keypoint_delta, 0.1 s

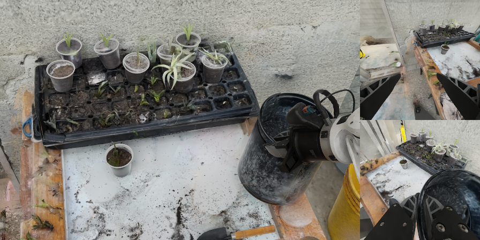R 194 727 515, -56 71 43, 61 -1 79, 9. L -370 750 295, 8 59 80, 100 0 -10, 82. Camera 951, 1 78 63, 100 -2 0

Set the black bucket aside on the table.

R504503485507500508496500493
